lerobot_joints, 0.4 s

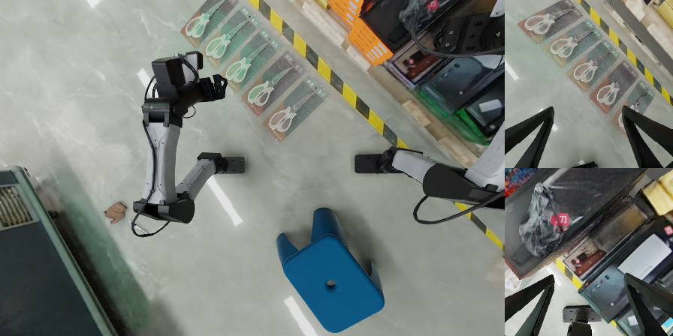R joints -13 78 98 -84 -6 -11, 278 -356 307, 44 0 -90, -1 -100 0, 98. L joints -4 62 59 -55 9 -6, 269 267 209, 52 -18 -83, -6 -98 18, 96. Camera 23 -4 853, -4 21 -98, -2 -98 -21
{"right_j1.pos": -13.0, "right_j2.pos": 78.0, "right_j3.pos": 97.5, "right_j4.pos": -83.8, "right_j5.pos": -5.8, "right_j6.pos": -11.0, "right_grip.pos": 100, "left_j1.pos": -3.9, "left_j2.pos": 61.5, "left_j3.pos": 59.2, "left_j4.pos": -55.0, "left_j5.pos": 8.6, "left_j6.pos": -6.0, "left_grip.pos": 98}

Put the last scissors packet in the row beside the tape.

{"right_j1.pos": -13.0, "right_j2.pos": 78.0, "right_j3.pos": 97.5, "right_j4.pos": -83.8, "right_j5.pos": -5.8, "right_j6.pos": -11.0, "right_grip.pos": 100, "left_j1.pos": -3.5, "left_j2.pos": 58.8, "left_j3.pos": 60.2, "left_j4.pos": -52.3, "left_j5.pos": 9.6, "left_j6.pos": -5.6, "left_grip.pos": 98}
